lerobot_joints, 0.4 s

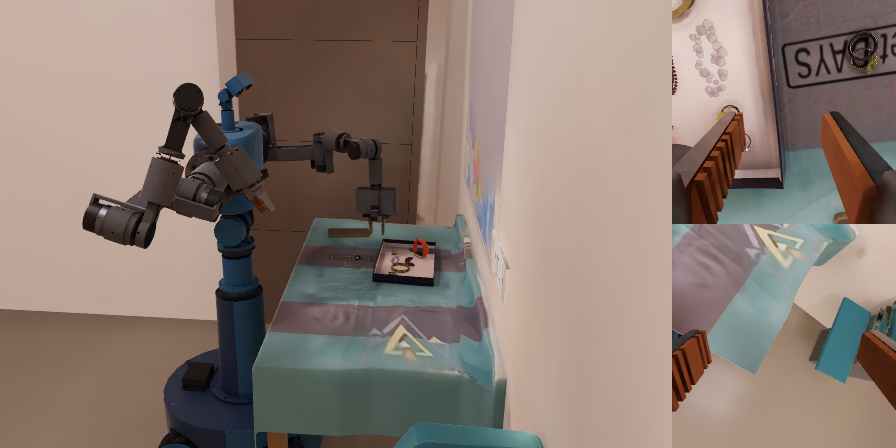R joints 74 -2 -113 106 126 -9, 217 -487 382, 57 0 -82, 48 -81 33, 68. L joints -5 96 -48 -92 91 45, 462 133 99, 5 -1 -100, -99 16 -5, 34. Camera 517 -1776 818, -10 93 -34, 99 10 0
{"right_j1.pos": 73.7, "right_j2.pos": -2.3, "right_j3.pos": -113.4, "right_j4.pos": 106.4, "right_j5.pos": 125.9, "right_j6.pos": -9.3, "right_grip.pos": 100, "left_j1.pos": -4.8, "left_j2.pos": 95.8, "left_j3.pos": -48.2, "left_j4.pos": -92.4, "left_j5.pos": 90.6, "left_j6.pos": 45.3, "left_grip.pos": 50}

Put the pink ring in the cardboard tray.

{"right_j1.pos": 73.7, "right_j2.pos": -2.3, "right_j3.pos": -113.4, "right_j4.pos": 106.4, "right_j5.pos": 125.9, "right_j6.pos": -9.3, "right_grip.pos": 100, "left_j1.pos": 3.8, "left_j2.pos": 101.8, "left_j3.pos": -54.7, "left_j4.pos": -85.7, "left_j5.pos": 88.7, "left_j6.pos": 32.5, "left_grip.pos": 49}
